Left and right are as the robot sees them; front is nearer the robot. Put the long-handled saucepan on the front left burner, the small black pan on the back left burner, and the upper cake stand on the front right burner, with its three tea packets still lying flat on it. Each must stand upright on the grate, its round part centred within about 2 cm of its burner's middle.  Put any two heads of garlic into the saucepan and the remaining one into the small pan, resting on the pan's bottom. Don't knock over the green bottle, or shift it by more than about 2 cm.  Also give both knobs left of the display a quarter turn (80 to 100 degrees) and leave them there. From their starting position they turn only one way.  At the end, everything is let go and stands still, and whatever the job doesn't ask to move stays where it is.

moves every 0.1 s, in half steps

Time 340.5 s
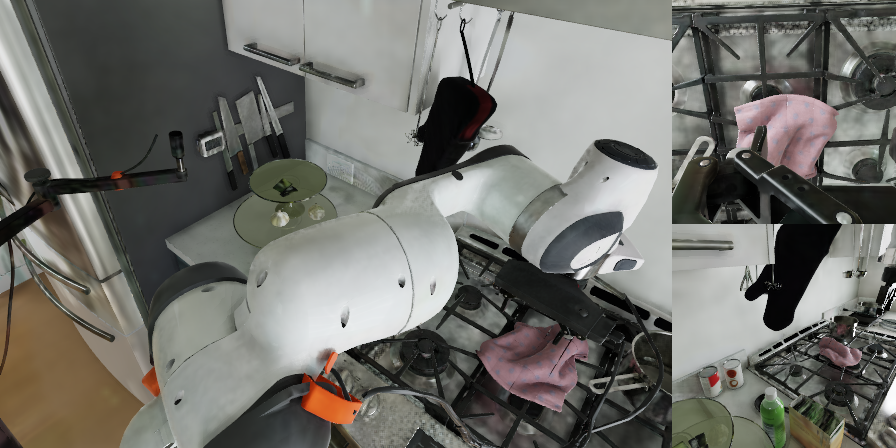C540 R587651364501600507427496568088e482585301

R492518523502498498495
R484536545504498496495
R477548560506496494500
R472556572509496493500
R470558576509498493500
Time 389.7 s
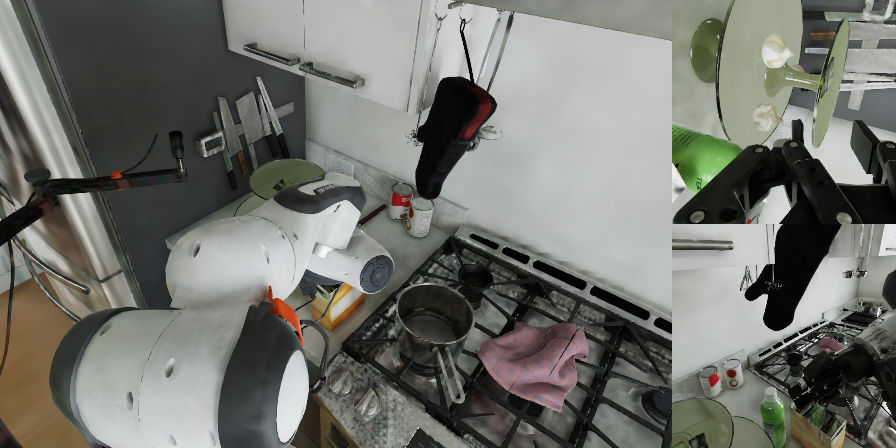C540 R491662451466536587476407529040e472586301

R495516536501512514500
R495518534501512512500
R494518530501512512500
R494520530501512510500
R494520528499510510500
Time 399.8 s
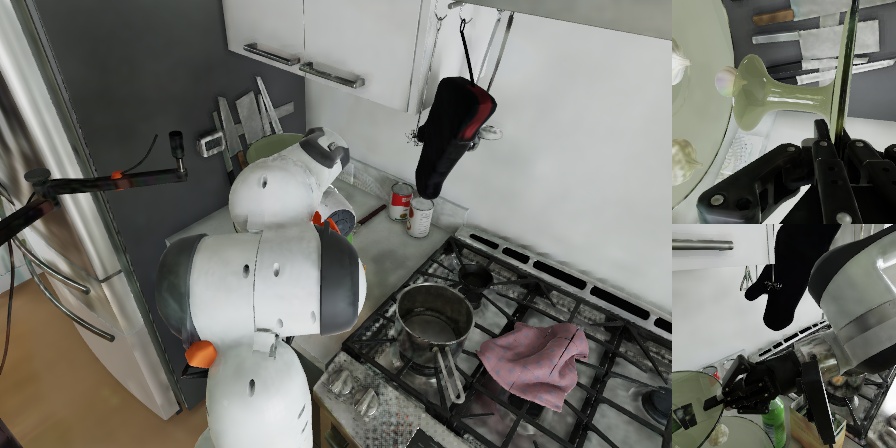C540 R479653487469526592492403525007e485587329

R502496500
hold
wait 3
R506500470
R515498441
R519500413
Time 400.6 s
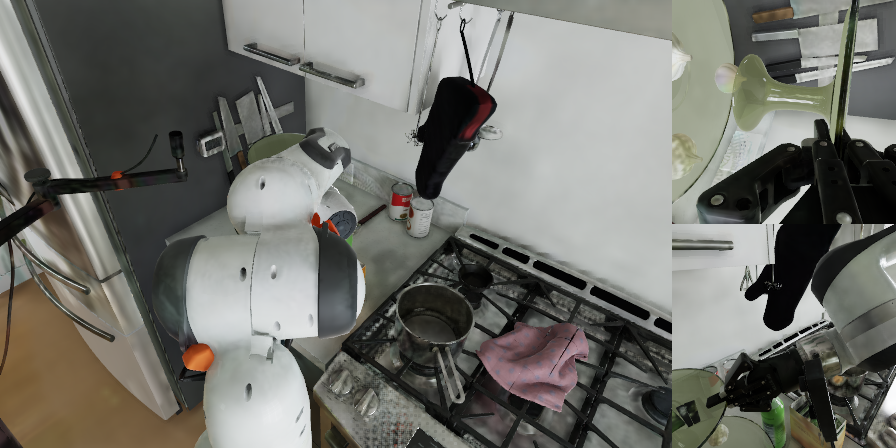C540 R480652485469525592491403524007e484587327

R514500421
R513498409
R514498401
R517500391
R513502411
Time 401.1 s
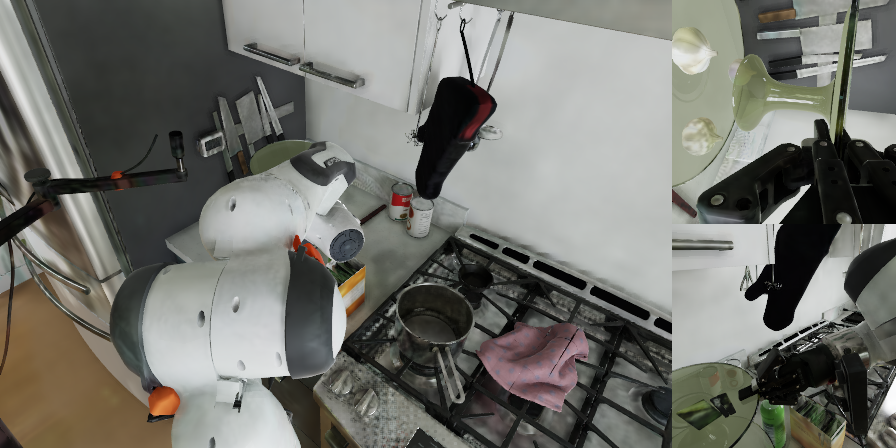C540 R484651472471524592491403523007e479585315

R513504407
R514504401
R517506391496496502493
R513506411496496502494
R513506407
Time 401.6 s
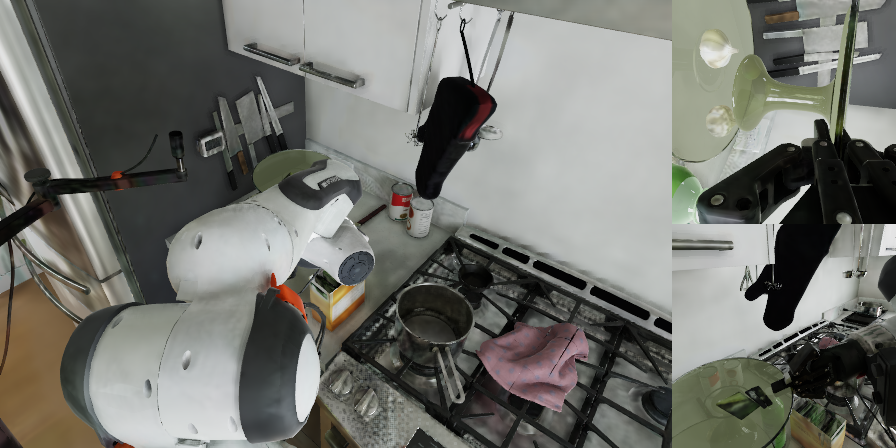C540 R487651460471524592491403522007e474585303

R514504403496498504493
R518506393496498504493
R515506415
R521504413
R525504410
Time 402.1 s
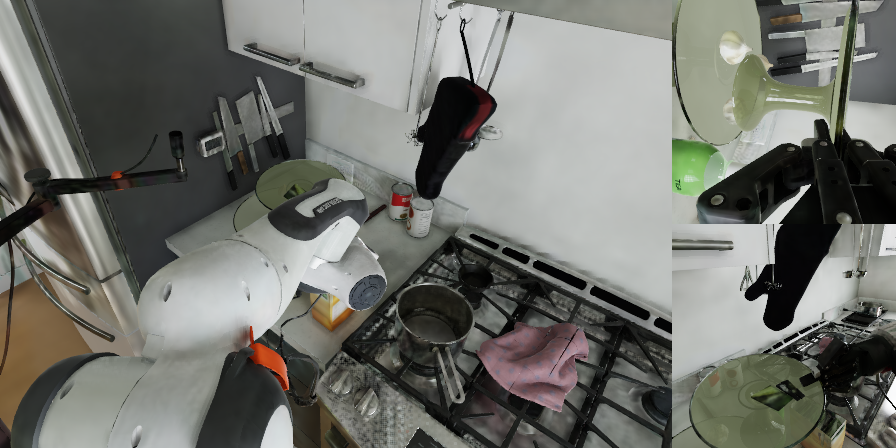C540 R491651445470524592491403522007e469588289

R534506402
R546504399496502504494
R552504398
R554502400
R559502406
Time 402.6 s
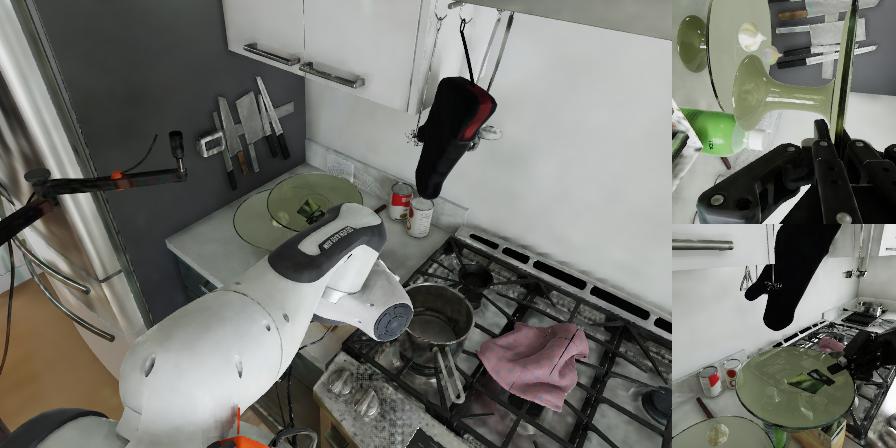C540 R501651430471525592491403523007e466593276

R567504411496504504493
R575504418496504504494
R553504440496504502494
R555504444496504504494
R558506444496504504493
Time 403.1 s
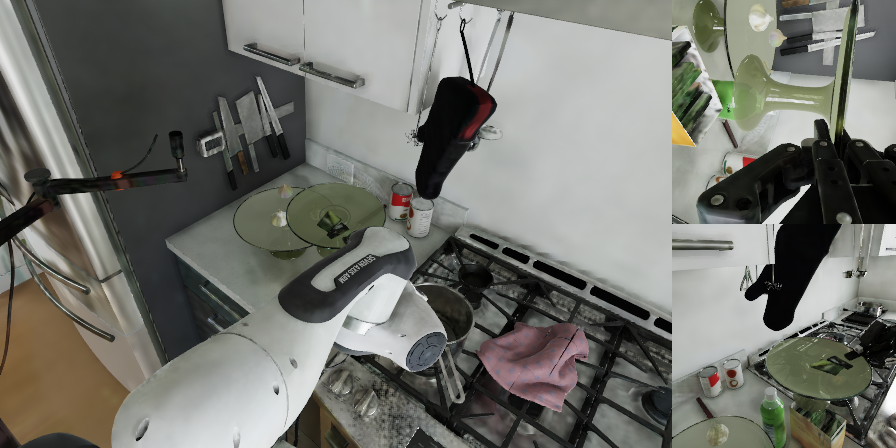C540 R512651419472524593491403523007e462597270

R573506437496506504493
R558506450496506504493
R562506451496508504493
R562506449496508504493
R573506441496508504493
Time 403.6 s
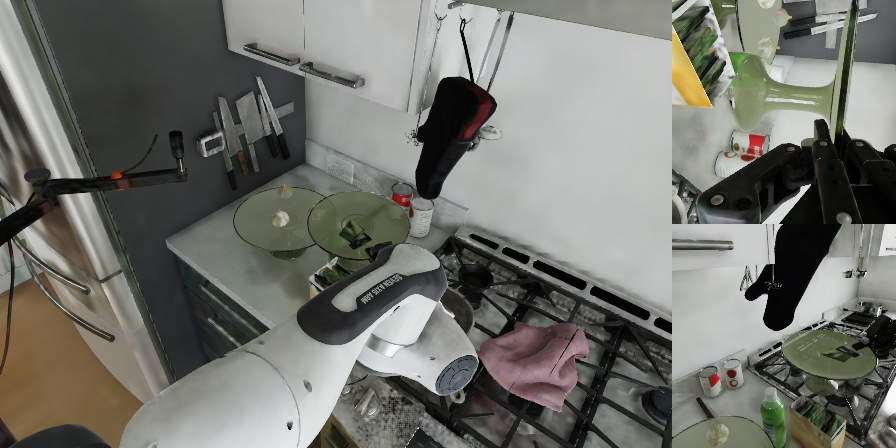C540 R524651411476524594491403523007e461598270

R556506452496506506493
R562504453496508506494
R566504453496510506493
R578504448494512504494
R561502461494510504493
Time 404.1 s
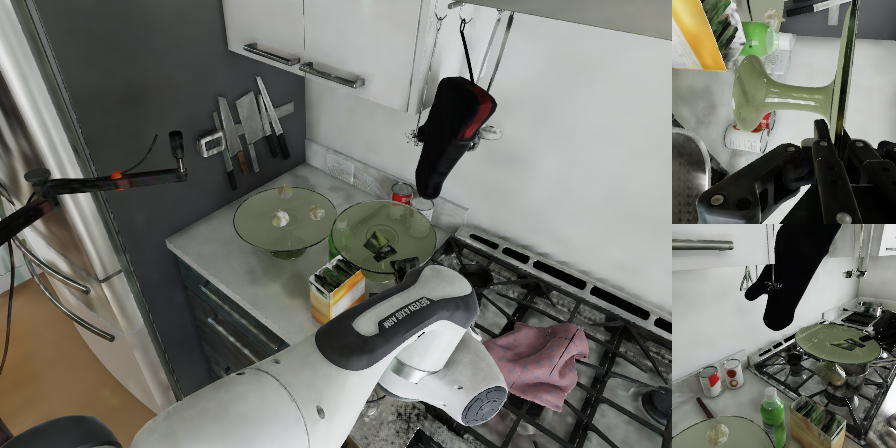C540 R536651402482524595493403523007e459598270

R567502459494512506493
R571504459496512506493
R582506452496516506493
R565506463494512506493
R569506461494514504493
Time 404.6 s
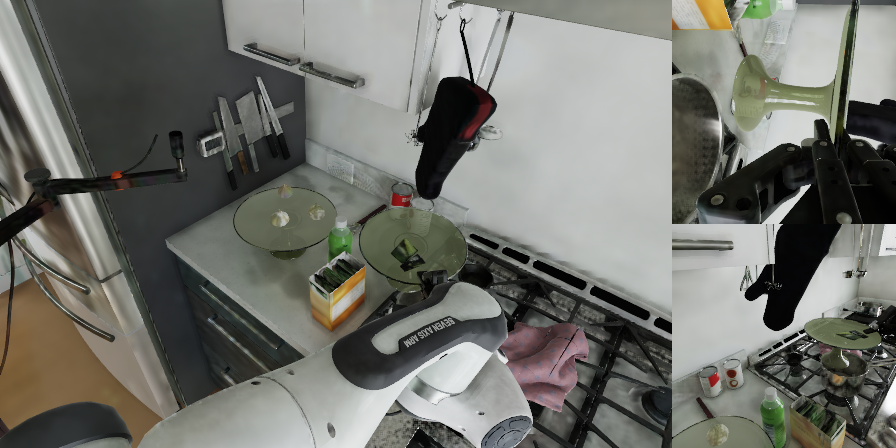C540 R548651395491523597496403523007e459597272

R573506460494516504493
R586508453494518504494e505480539
R569508461494514504494e505482535
R573510460494516502493
R577512458494518502493
